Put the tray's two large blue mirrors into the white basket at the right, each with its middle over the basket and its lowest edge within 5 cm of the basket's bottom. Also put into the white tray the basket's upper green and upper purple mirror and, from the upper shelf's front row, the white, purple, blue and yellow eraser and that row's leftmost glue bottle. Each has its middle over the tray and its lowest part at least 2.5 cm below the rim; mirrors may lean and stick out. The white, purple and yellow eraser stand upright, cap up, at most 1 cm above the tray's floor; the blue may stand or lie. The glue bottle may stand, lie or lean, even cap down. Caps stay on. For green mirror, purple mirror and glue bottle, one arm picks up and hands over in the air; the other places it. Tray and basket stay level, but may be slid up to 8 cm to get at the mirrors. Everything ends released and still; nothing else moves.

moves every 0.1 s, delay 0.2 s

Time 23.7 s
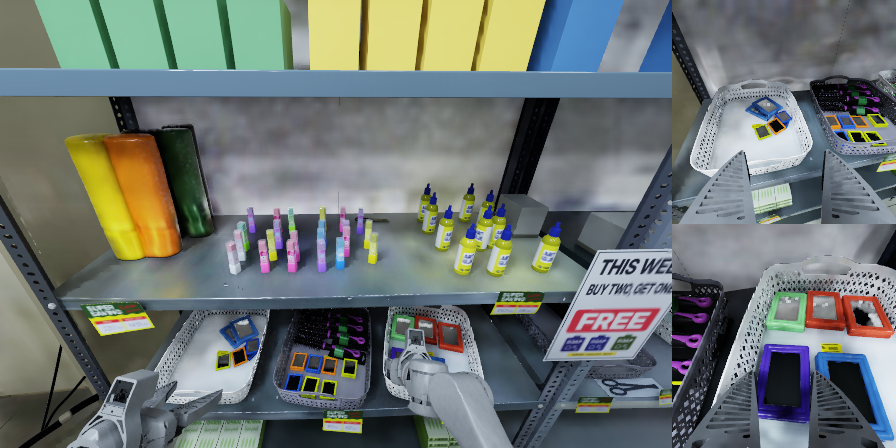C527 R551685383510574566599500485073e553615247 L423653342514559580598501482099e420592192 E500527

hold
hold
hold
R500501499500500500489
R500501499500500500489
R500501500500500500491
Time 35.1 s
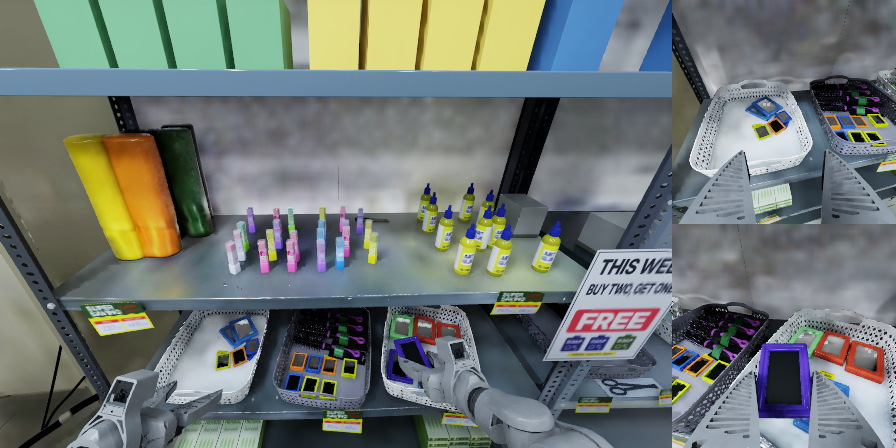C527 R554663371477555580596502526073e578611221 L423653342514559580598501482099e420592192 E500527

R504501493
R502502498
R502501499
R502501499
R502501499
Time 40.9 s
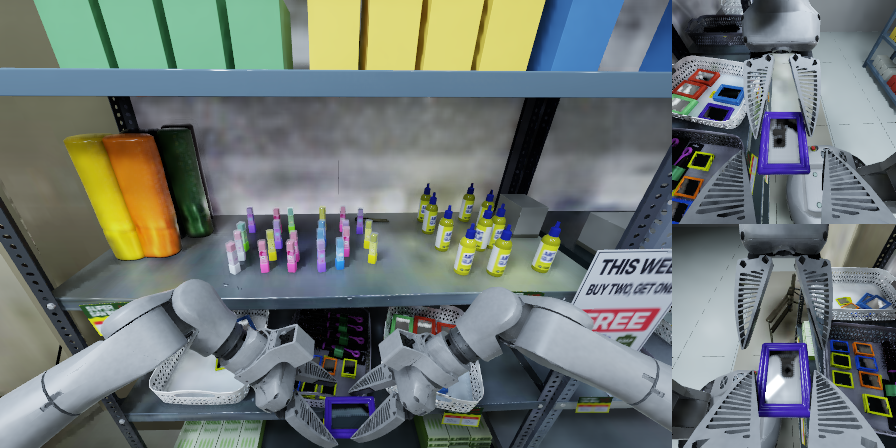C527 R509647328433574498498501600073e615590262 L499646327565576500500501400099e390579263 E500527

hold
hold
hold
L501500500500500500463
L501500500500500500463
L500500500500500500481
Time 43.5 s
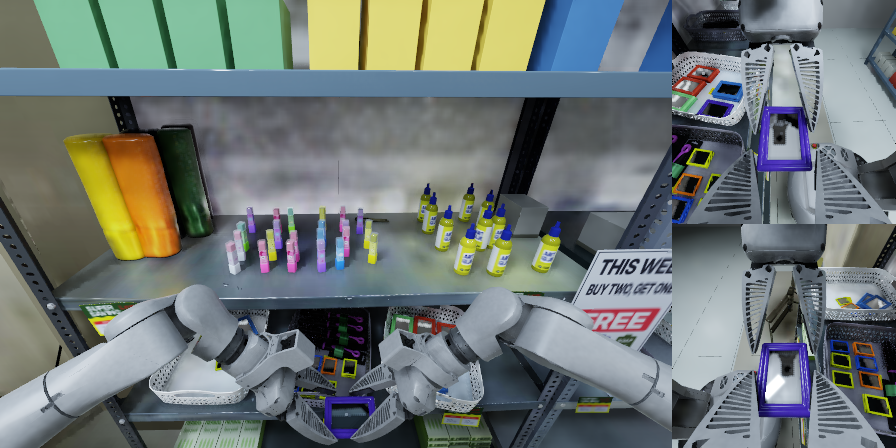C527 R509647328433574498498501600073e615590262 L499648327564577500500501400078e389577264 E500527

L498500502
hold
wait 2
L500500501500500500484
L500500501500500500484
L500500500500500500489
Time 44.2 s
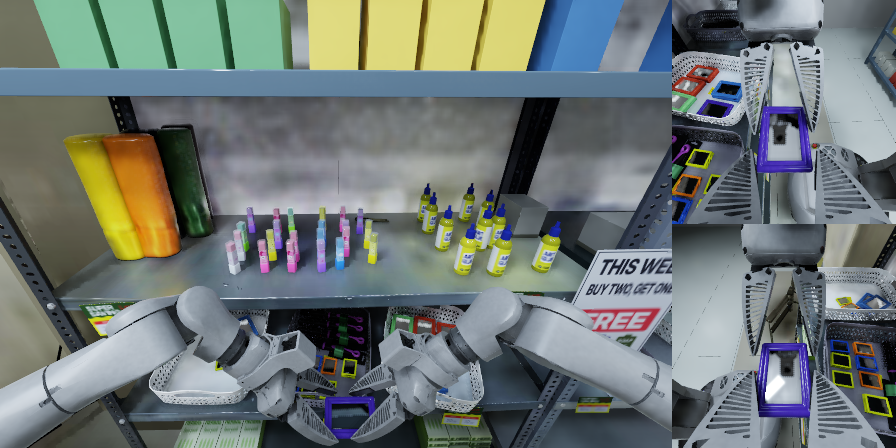C527 R509647328433574498498501600073e615590262 L499648328564577501500501400076e388574265 E500527

L500500500500500500490
L500500500500500500490
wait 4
R500500500500500500517
R500500500500500500517
R500501500500500500512
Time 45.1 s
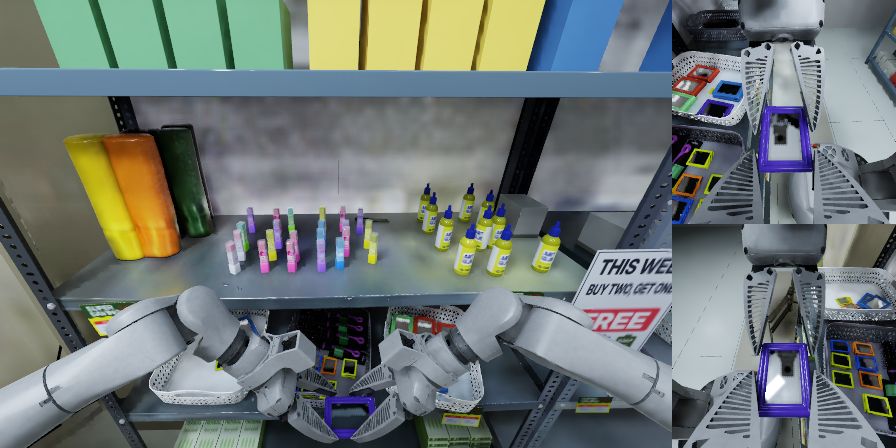C527 R509647328433574498498501600074e615590262 L499648328564577501500501400072e388574265 E500527

hold
hold
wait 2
R508489500
R516478500
R514481504501506504500
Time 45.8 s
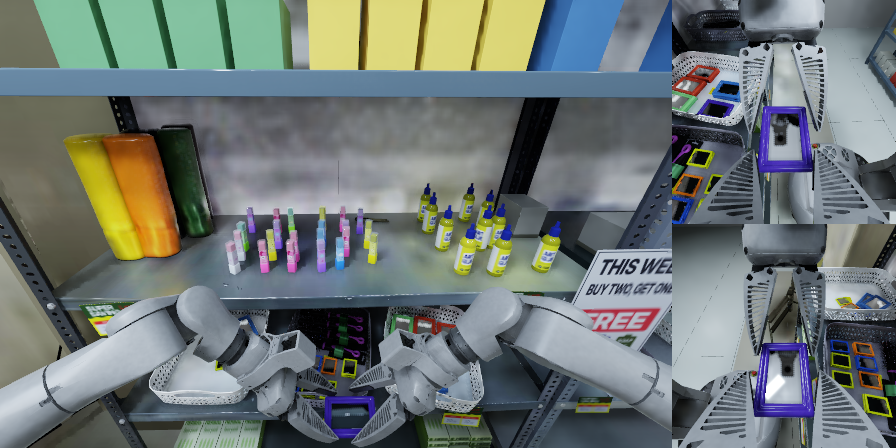C527 R510646328433574498498501600087e615590261 L499648328564577501500501400072e388574265 E500527

R508490505501512508500
R505498500499514509500
R504500499499513509500
R503499500499513510500e504498461
R502497500499514511500e500501460
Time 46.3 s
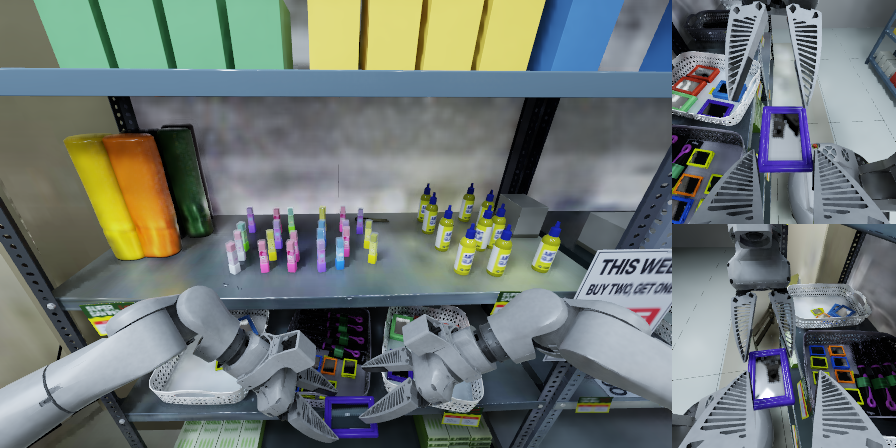C527 R515637334426566513515498599087e620587251 L499648328564577501500501400072e388574265 E500527

R502501497499508506500
R499504492498502502500
R499500497
hold
hold
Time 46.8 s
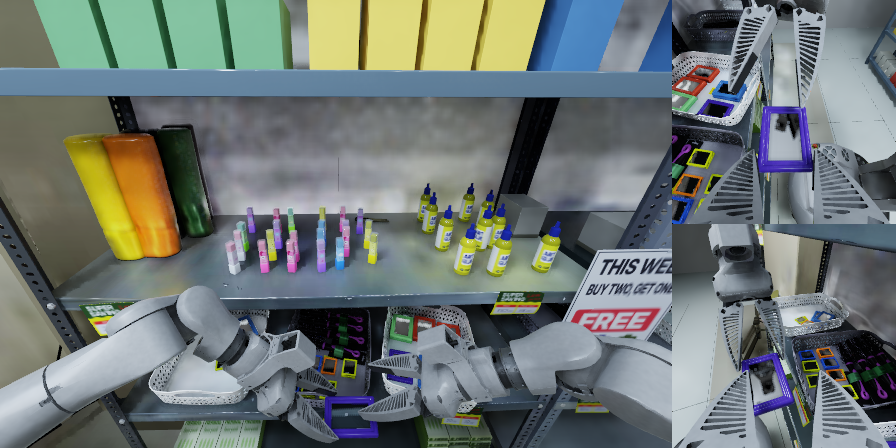C527 R516637334422558523529500596087e620587239 L499648328564577501500501400072e388574265 E500527

hold
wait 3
L502500505501498499490e501503498
L504499518503494496490e503511489
L502499535507487492490e505521477
L493502547509480490490e508528463
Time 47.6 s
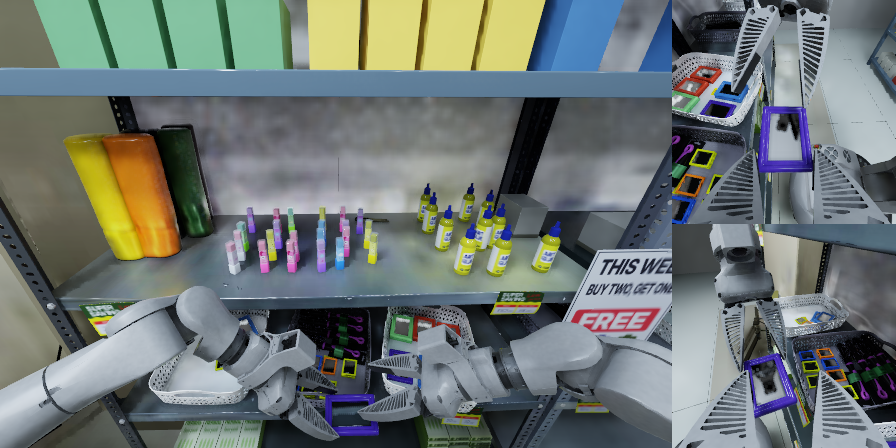C527 R516636334422558523529501596087e620587239 L499648330565576504502503400072e388576263 E500527

L475510549507474491490e510531452
L453518545506470492490e512528444
L433526535505469495490e512521439
L423533519502471498490e512514442
L429531506501477500490e510508452
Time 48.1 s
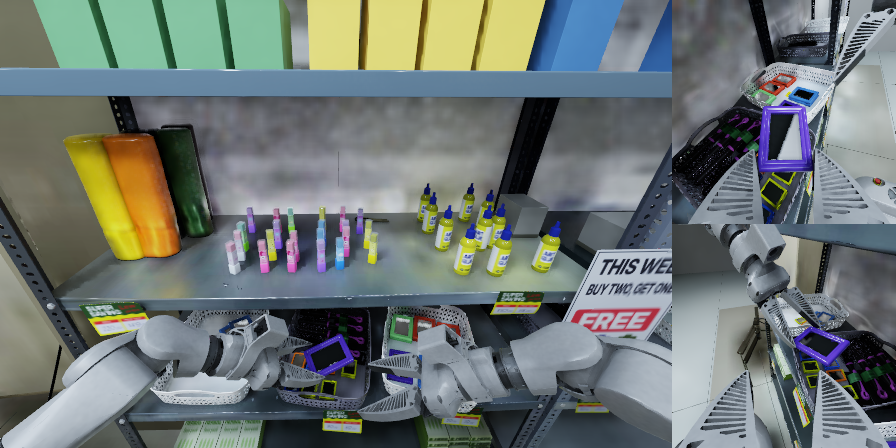C527 R516636334422558523529501596087e620587239 L483648358564563545545517412072e392587244 E500527

L452523498500486501490e507503469
L481512496499494501490e503501487
L496504498
hold
hold
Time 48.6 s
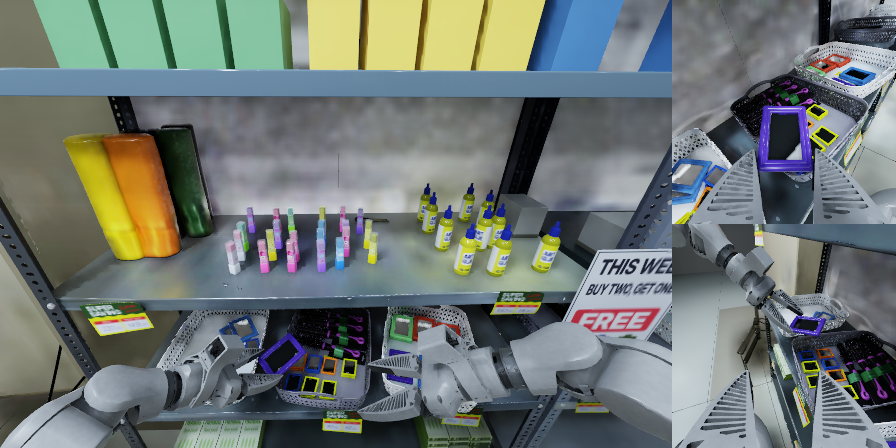C527 R516636334422558523529501596087e620587239 L458658361548562562568519429072e396591227 E500527

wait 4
L488502509500496500490e502503502
L456508531499485499490e507510508
L416516553498471498490e514518516
L393526557496461496490e521524524
L390537544493458494490e525526531
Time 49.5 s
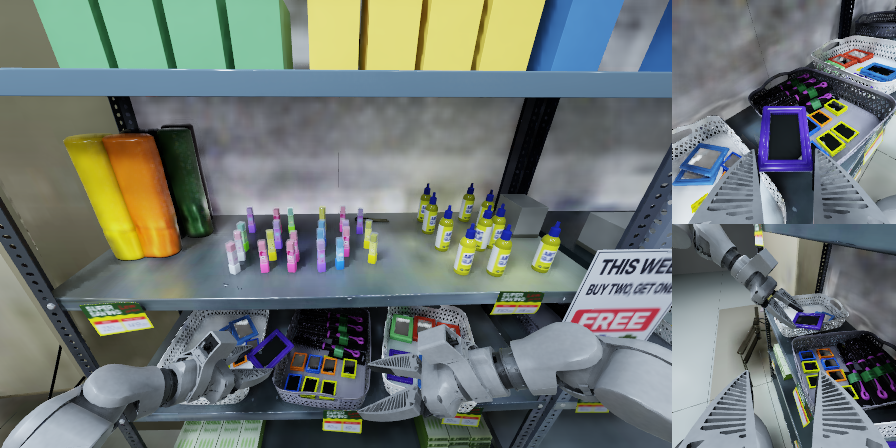C527 R516636334422558523529501596087e620587239 L445661369538563568578518440072e398593229 E500527

L406546525489460492490e527524536
L434549509488466490490e526520537
L464543500489475490490e522514531
L487528498493486493490e515508521
L499510501498495497490e507503509
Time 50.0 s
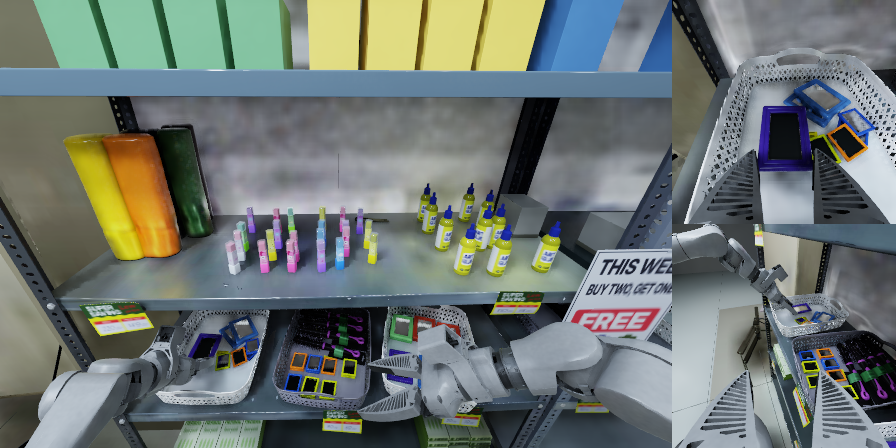C527 R516636334422558523529501596087e620587239 L398683381497573568600504500072e409604242 E500527

L502501502
hold
hold
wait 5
R500500500500500500460 L502501501500500499514
R500500500500500500460 L502501501500500499512
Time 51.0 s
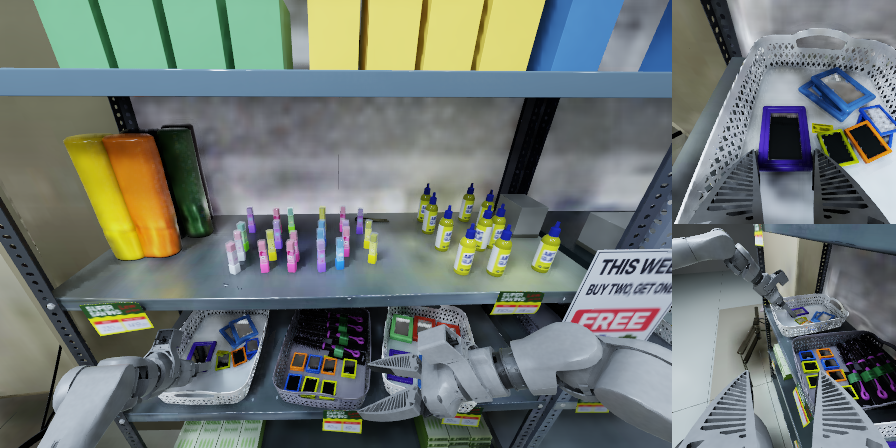C527 R516636334422558523529501596087e620587239 L395688381494576565600501509072e412605247 E500527

R500500500500500500478 L501501500500500499509
hold
hold
hold
hold
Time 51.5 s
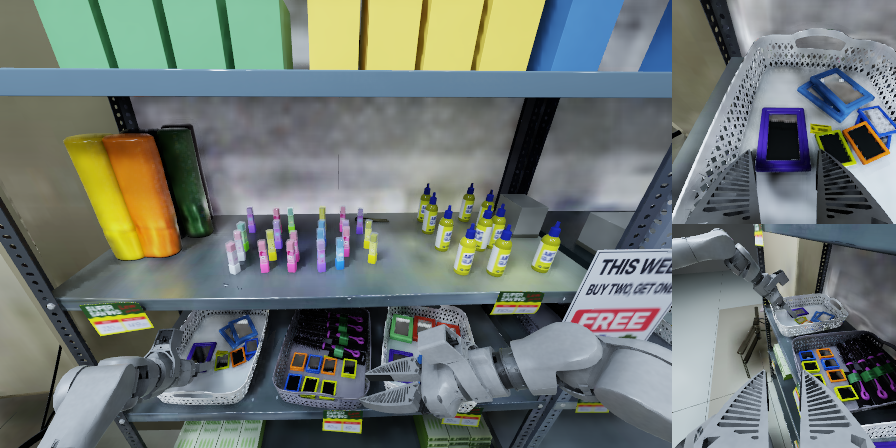C527 R516636334422558523529501596044e620587239 L396688381494576565600501509083e413606246 E500527

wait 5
L501492500
L501484500
L510477499507497501500
L519474497513495501500
L518488494508497500500
L505498495
hold
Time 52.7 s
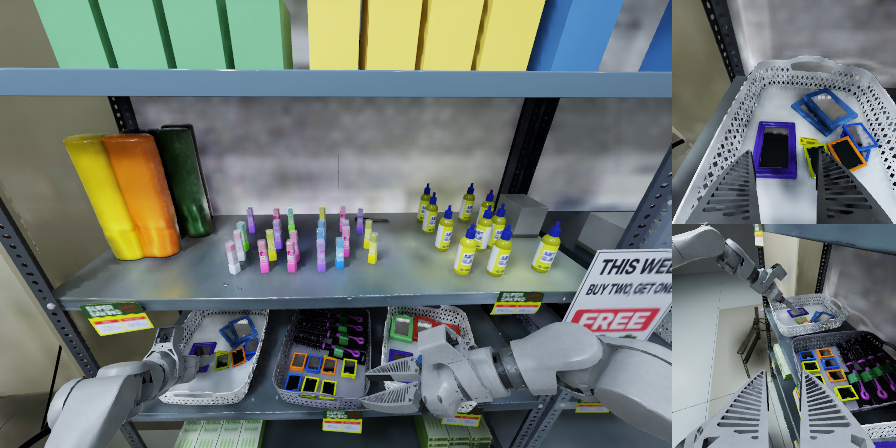C527 R516636334422558523529501596044e620587239 L400679380491569572599500513083e417608240 E500527

hold
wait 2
R502502512500504502500e496506499
R508508542500516506500e483520494
R516519570499530510500e467536490
R523532578497537512500e453543488
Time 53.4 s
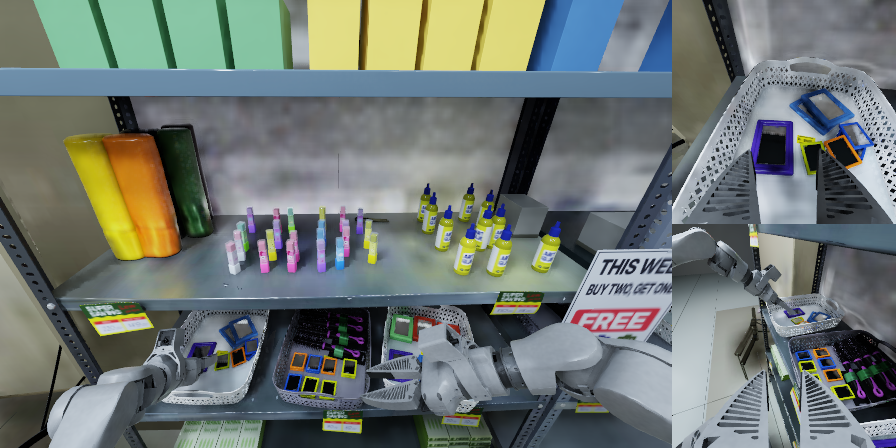C527 R517637339422556528535501594044e618589238 L401678380490569572599500513083e419609238 E500527

R524543567494537511500e446542489
R519544548492531509500e448534493
R508531526494519506500e464521497
R499513509498507503500e484508499
R497503502
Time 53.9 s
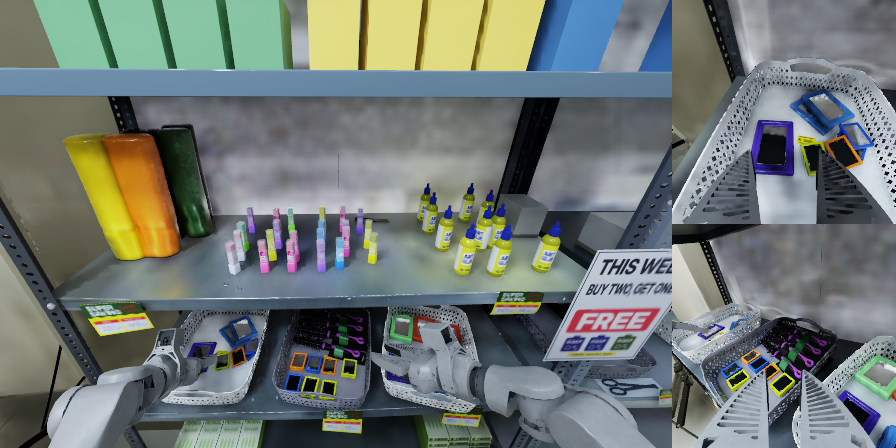C527 R529655369442550565579516559044e598606233 L401678380490568572599500513083e419609238 E500527

R498500501
R498501500
R497500500
R497500500
hold
hold
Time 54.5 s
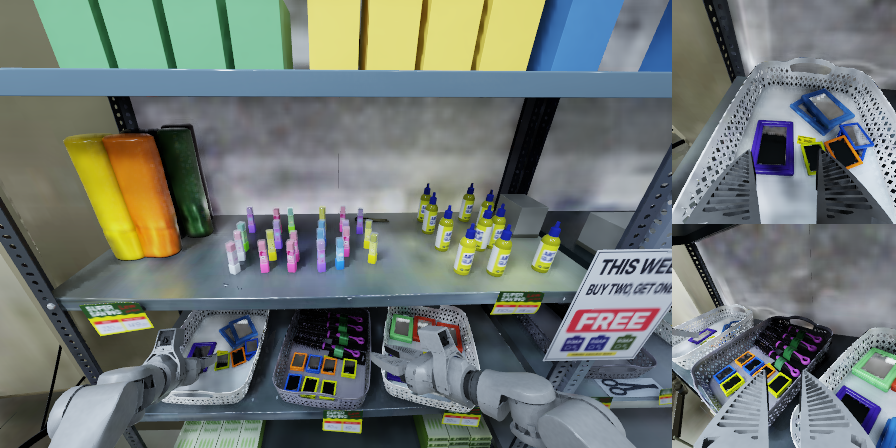C527 R529657371444549566581518556044e594608233 L401678380490568572599500513083e419609238 E500527

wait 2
R506502508500503500500e496502503
R522509528500510499500e487507509
R540516550501518497500e475512518
R552522564501525496500e464515527
R555526567500529496500e454514536
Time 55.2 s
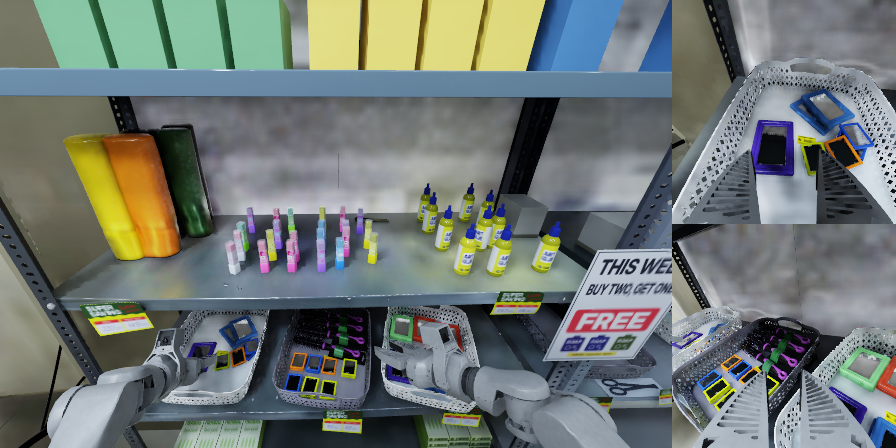C527 R536660379451550572587516547044e590610236 L401678380490568572599500513083e419609238 E500527

R549528563498529496500e447510543
R534528553496527497500e443504547
R516525541495524497500e444497546
R499519530494520497500e447491543
R487511522495515497500e454488537
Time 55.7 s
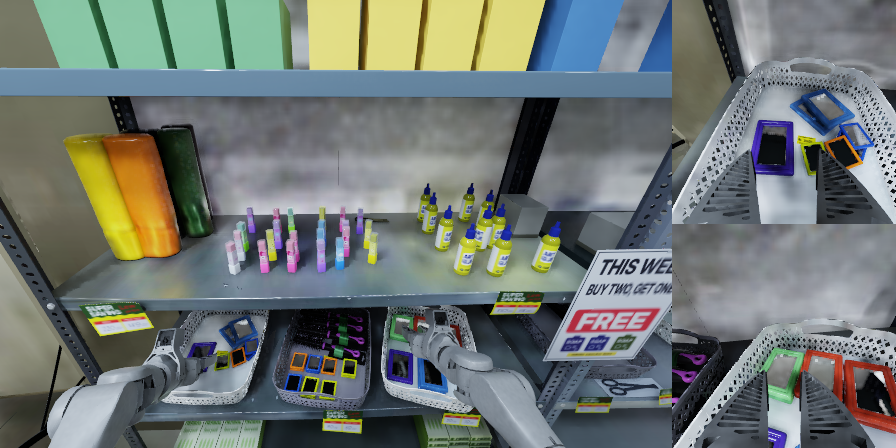C527 R562675407497556583600507499044e567614253 L401678380490568572599500513083e419609238 E500527

R482505515496510497500e465488528
R485501508497505499500e479491517
R493498504e491496507
hold
R503501500
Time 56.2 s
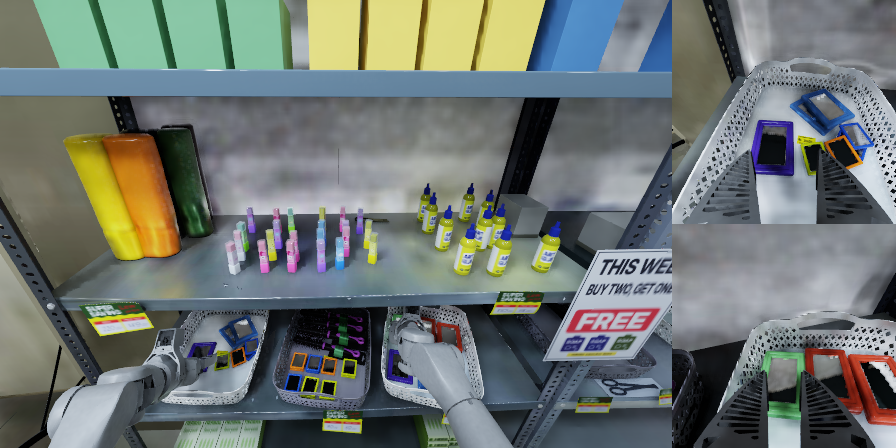C527 R557680415516561578598501479044e549610267 L401678380490568572599500513083e419609238 E500527

R504501500
R504501499
R502501499
hold
hold
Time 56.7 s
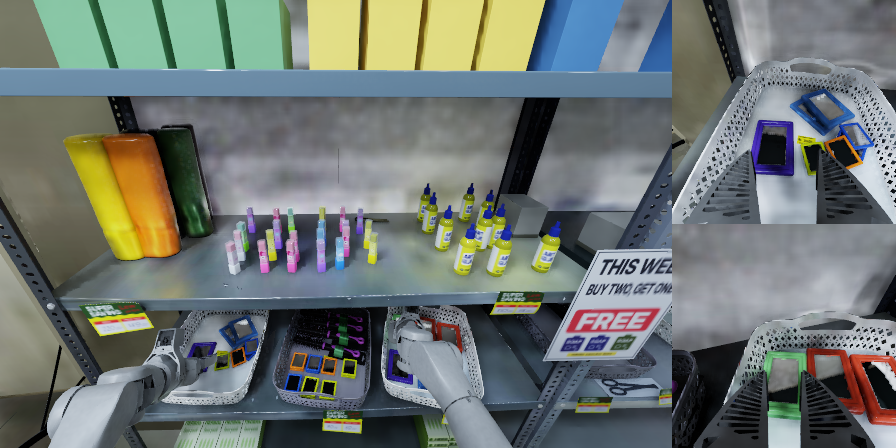C527 R557680415516561577598501479044e549610268 L401678380490568572599500513083e419609238 E500527

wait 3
R499506501
R498511503
R497509503
R497504503
R497505501
R496507500
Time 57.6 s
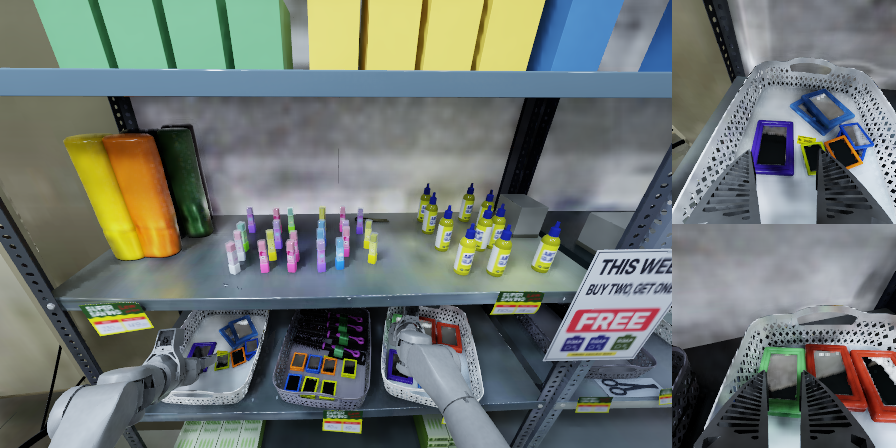C527 R558683416517561577598500478044e548609269 L401678380490568572599500513083e419609238 E500527

R496506496
R496506492
R496506490
R496506490
R497506490499498500500
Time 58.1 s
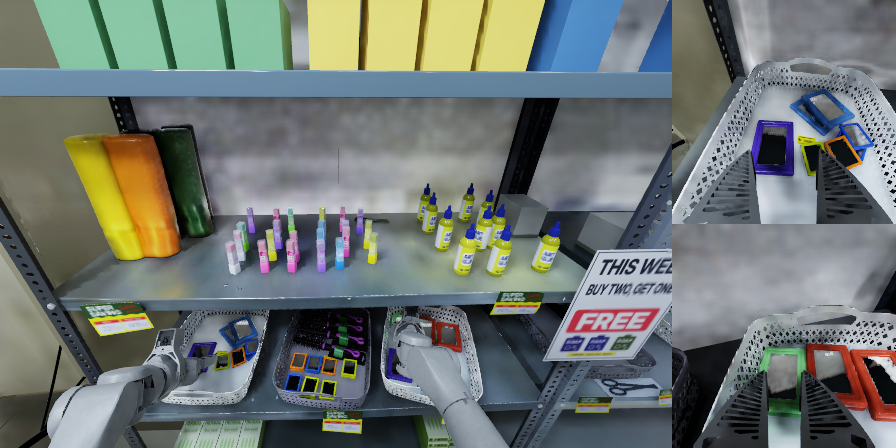C527 R558683416517561578598501478044e548609268 L401678380490568572599500513083e419609238 E500527

R498506489
R497506489
R496506490
R496506490499498500500
R496506489
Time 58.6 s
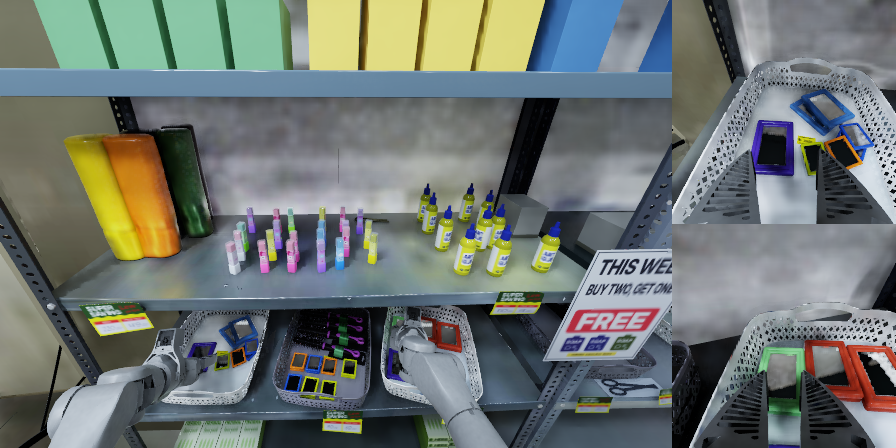C527 R558683413516560578598501479044e549611265 L401678380490568572599500513083e419609238 E500527

R496507489
R496506489499498500500
R496506492
R496507494
R495506496
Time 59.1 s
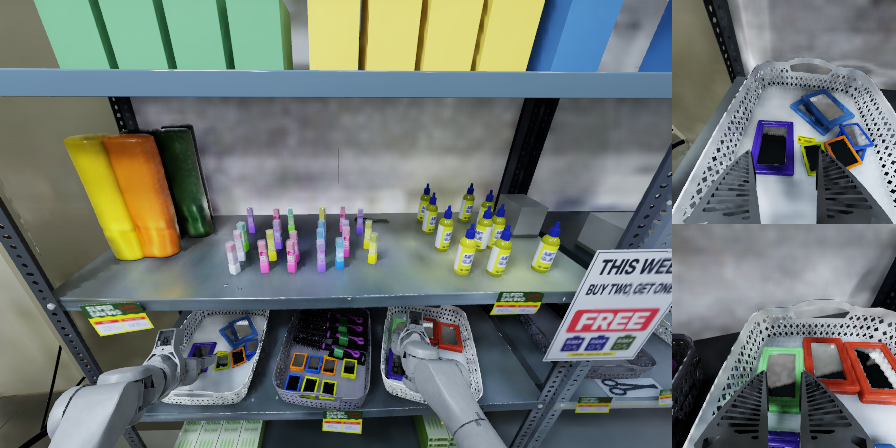C527 R558683410515560579598501480044e550612261 L401678380490568572599500513083e419609238 E500527

R495501496
R495497496
R494493493
R494491490499501500500
R494496492
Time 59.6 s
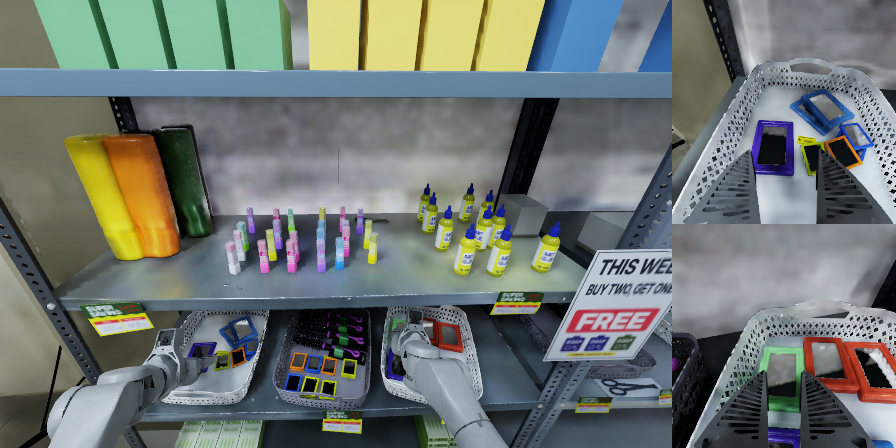C527 R558681409515561578598500481044e551612261 L401678380490568572599500513083e419609238 E500527

R494501496
R495503498
R495503498
R496503498
R496502498
R496502499
R498501499
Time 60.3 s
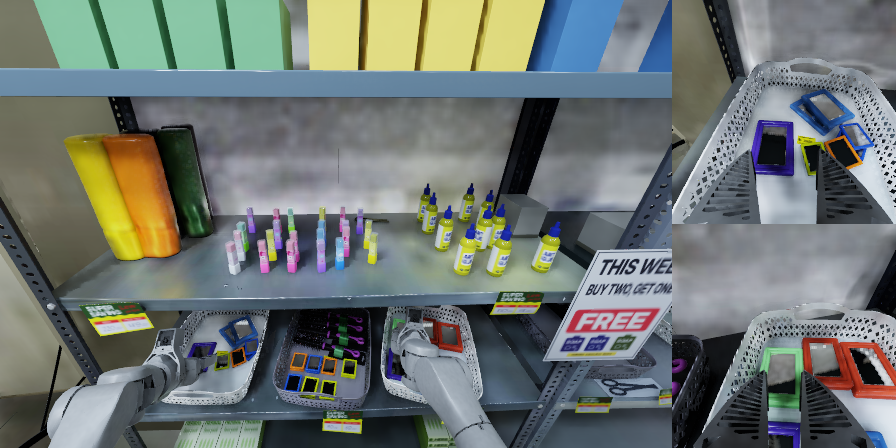C527 R557679407516561578598500480044e550612259 L401678380490568572599500513083e419609238 E500527

hold
hold
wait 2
R499503501499502500533
R499505502498503501533
R498503505498503501518
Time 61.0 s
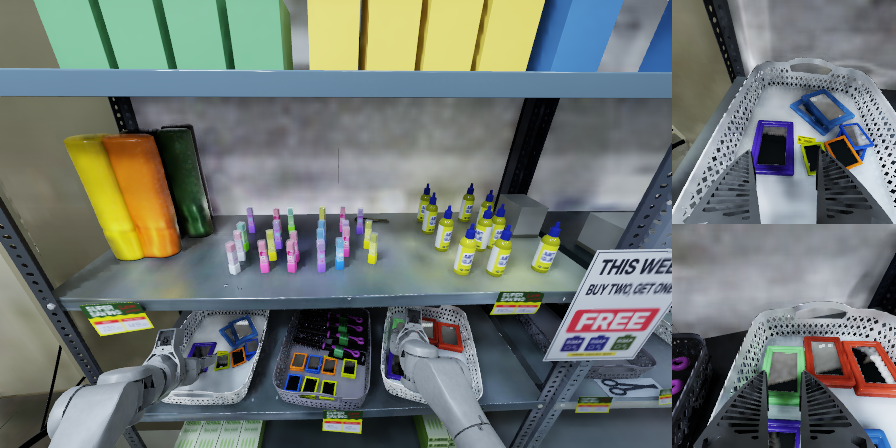C527 R556680406516562577598500480052e549612259 L401678380490568572599500513083e419609238 E500527

R501500505
R503500504
R504502503
R504502503
R504500504
